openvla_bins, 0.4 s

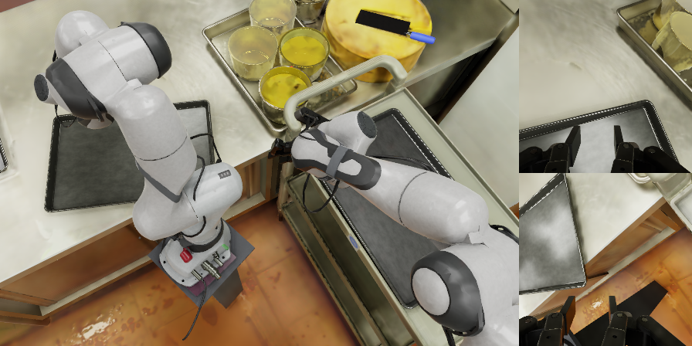R 54 -47 1168, -56 18 81, 81 33 48, 40. L -432 -276 1308, 38 -16 91, 92 4 -38, 39. Camera 1284, 0 -41 -91

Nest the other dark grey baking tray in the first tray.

181 134 108 115 148 144 115 235 111 114 131 129 155 115
